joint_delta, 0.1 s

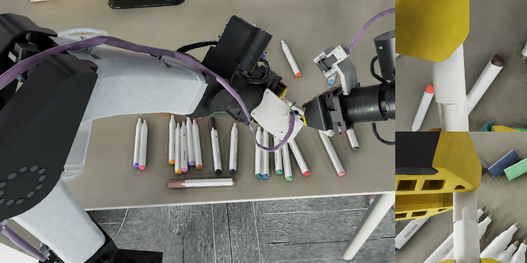R joints 33 90 44 3 -30 6, 283 -29 102, 26 76 -60, 71 -57 -42, 11. L joints -38 94 50 -2 12 91, 311 22 96, 41 -59 -70, -55 46 -70, 23. Camera -79 110 606, 52 8 -85, 8 -100 -4

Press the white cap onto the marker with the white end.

R499503500500502502489 L501489501493491504501
